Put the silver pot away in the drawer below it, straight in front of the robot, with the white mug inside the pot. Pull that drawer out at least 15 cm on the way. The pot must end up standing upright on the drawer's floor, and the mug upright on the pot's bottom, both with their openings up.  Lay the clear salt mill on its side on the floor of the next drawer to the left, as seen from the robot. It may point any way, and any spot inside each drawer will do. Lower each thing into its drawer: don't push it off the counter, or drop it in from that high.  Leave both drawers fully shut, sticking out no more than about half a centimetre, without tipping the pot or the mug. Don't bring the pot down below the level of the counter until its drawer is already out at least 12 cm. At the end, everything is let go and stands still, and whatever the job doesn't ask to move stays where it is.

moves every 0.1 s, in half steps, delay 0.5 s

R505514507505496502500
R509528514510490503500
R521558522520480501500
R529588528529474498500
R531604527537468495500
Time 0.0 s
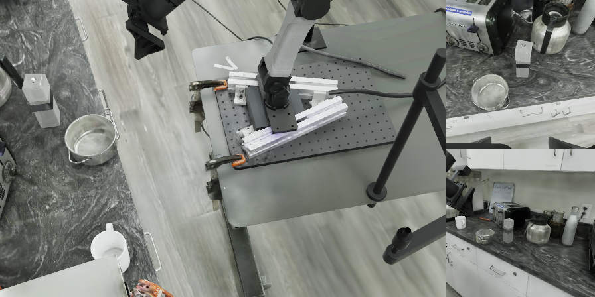C557 R456726465426565482476500597074

R531606527539464496500
R530602529540462498500
R532602529540462500500
R528602524540460500500
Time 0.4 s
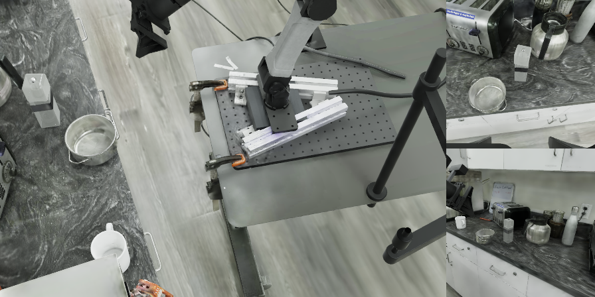C557 R457729468422560482471492595074

R523604521542460497500
R518604519542460497500
R513604519542460497500
R511606517541460496500
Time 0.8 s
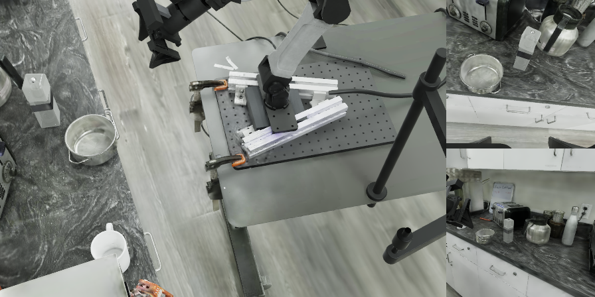C557 R462744473423561480455471585074

R506610515541460496500
R502612512540458494500
R500616511540458492500
R495616508540460492493
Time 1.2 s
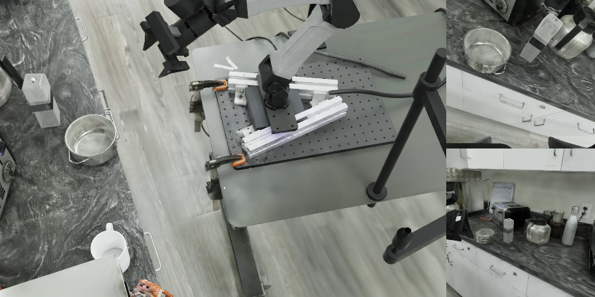C557 R464755475425562479444457570074

R494614507540460494493
R491612503540460494495
R488612502540460494500
R485612501540460492493
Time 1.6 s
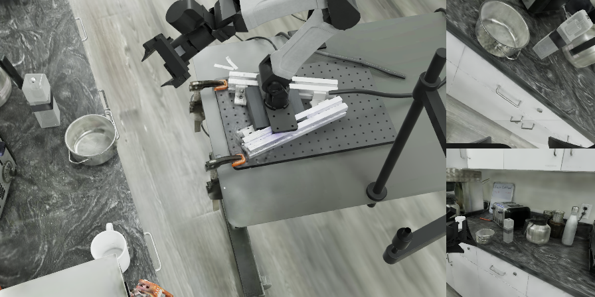C557 R461769478427564477434441546071

R488612502540460492500
R488610502540460494492
R490610502540460494500
R479598495537464495493
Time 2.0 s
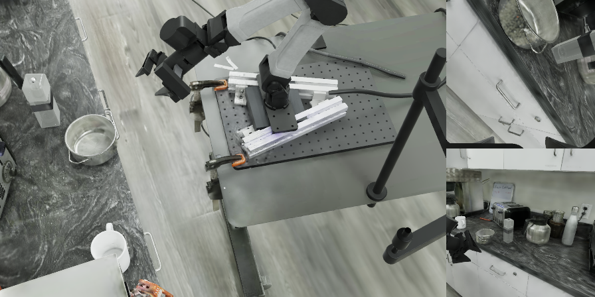C557 R454781478428565476430432521061

R469586490533468498500
R461568487528472500500
R457556482520480501496
R458548479513486501500
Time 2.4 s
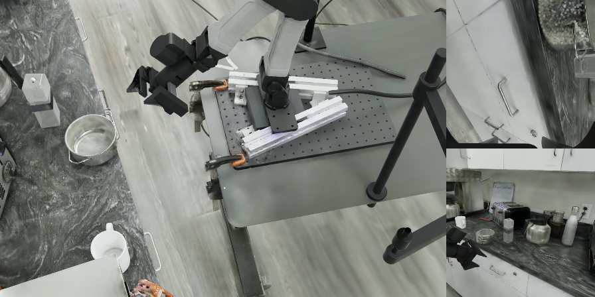C557 R447791479430567475431427498051

R471552479509492497500
R482552481508494493500
R488546485506498493500
R493534492505500496500
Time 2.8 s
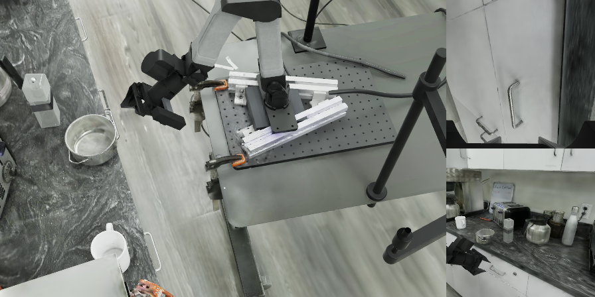C557 R439802478432569476435427478044

R499534496504500494500
R503538501504500492500
R504540500504502492500
R504540500504502492500
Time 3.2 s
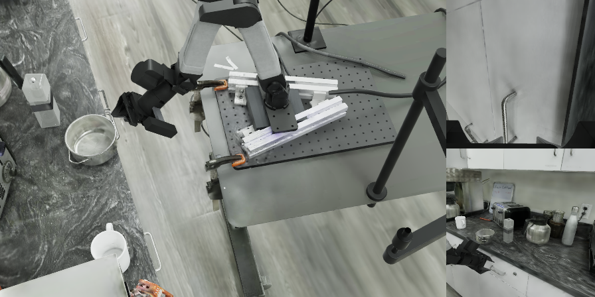C557 R434807475433569474435428475043

R504540500503502490500
R504538500503500490500
R506532500504500492500
R511530500504500492500
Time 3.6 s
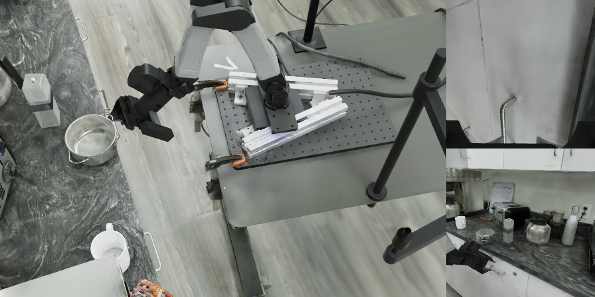C557 R433810474433569475435428475043

R513528500504502492500
R511526500502502493500
R511526500502500493500
R509520501
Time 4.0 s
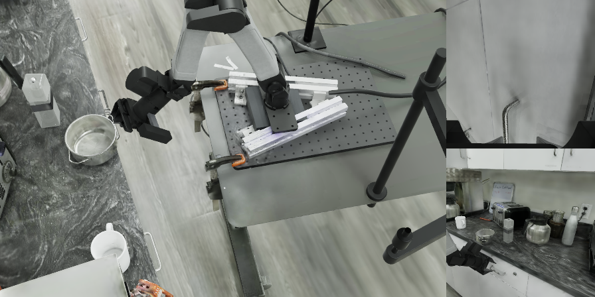C557 R432811474433570475435429474043

R507510502
R504504500
R504504500
R504504500
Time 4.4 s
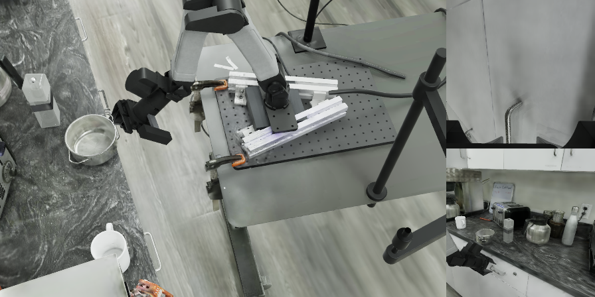C557 R432813474435571475433430474043

R504504500
R504504500
R504504500
R504504500
R504504500
R504504500
R504502500
R503502501
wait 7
R500510496
R499516492
R498520490
R494516489
R491506493
R488504496501502504485
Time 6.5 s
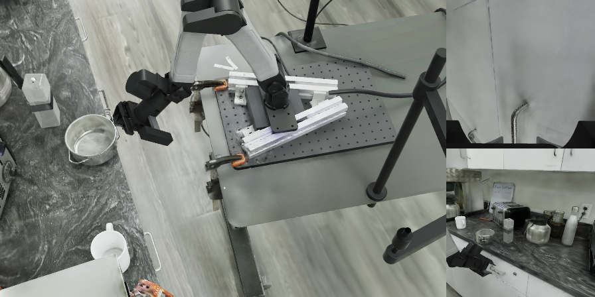C557 R433815474435572475433431474043

R482502496500504504485
R480502497500504504495
R482500498
R480492497
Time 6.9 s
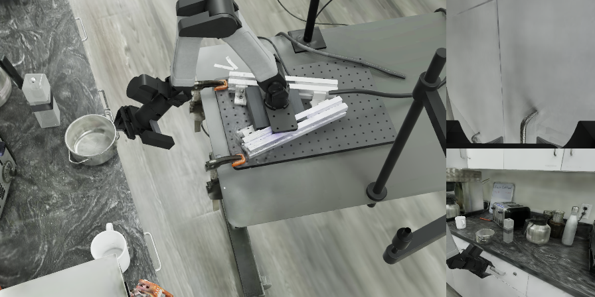C557 R434819473437574475431432473038

R482492498
R480492499
R482492498
R482492498
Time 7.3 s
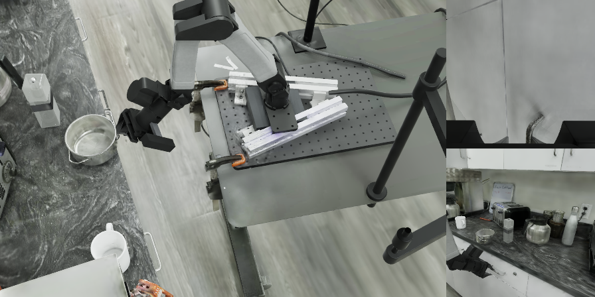C557 R434820473437574476431433473029

R484490497
R487490499
R490490497
R496494500
hold
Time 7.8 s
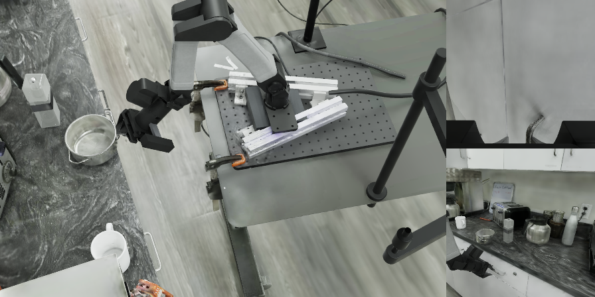C557 R433821473437574476431432473029

hold
hold
hold
hold
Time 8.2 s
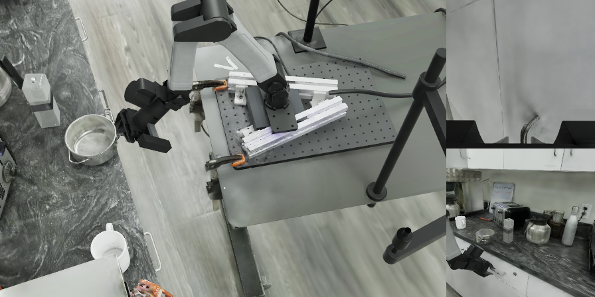C557 R432820473436573476432431474029

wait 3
R497498499500498500471
R497498499500498500471
R498498501500498500487
R504502500500500500495
R503502501500500500494
R503502503500500500494
R531506514504502492494
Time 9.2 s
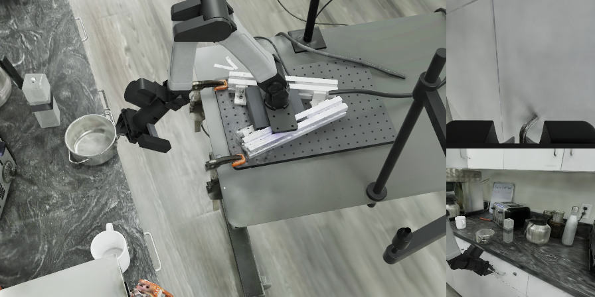C557 R431819472435572476433431474005

R558510530505504485494
R580514539506504481494
R601514544508504476495
R606514544507506474495
R599514543508506476495
R599514543506508476495
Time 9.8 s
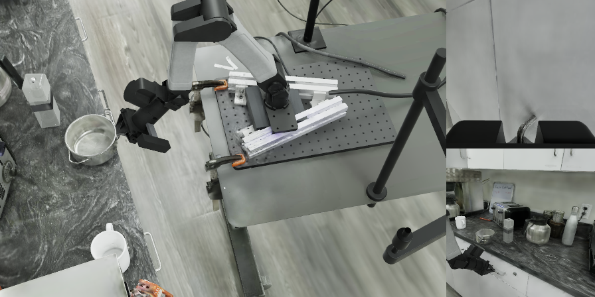C557 R433819473436574477431432474005

R603514543508508476495
R600514540506508476495
R602514541508510476495
R602514541506510476494
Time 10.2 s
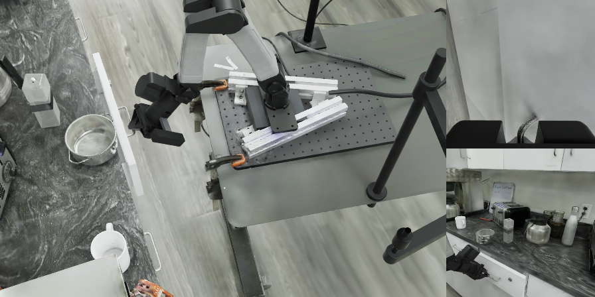C557 R445819478444580479425440471005

R602514539506510476494
R577512529504510482494
R567512526502510482494
R562512524503510484494
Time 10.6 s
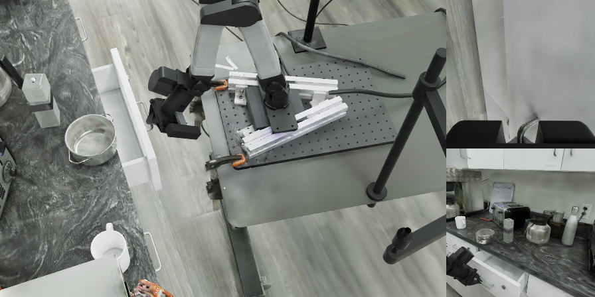C557 R457819482451586483420448470006

R567512525503510484494
R567512525503512484494
R560512523501512485494
R552512519500510487494
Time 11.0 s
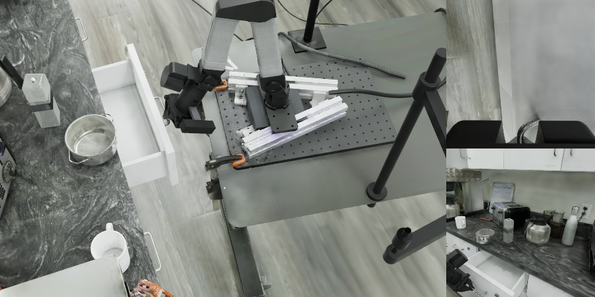C557 R467819486458589486416455468006

R549512518500510487494
R549512518500510487494
R547508517502510489494
R546502515502508489494
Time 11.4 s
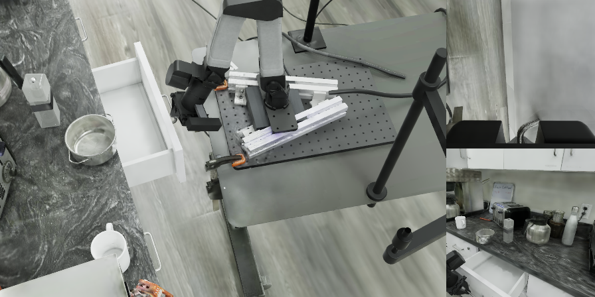C557 R472819488461591488414460468006

R539502513501508491494
R531502510500508494494
R522504507499508496494
R519502506499508496494
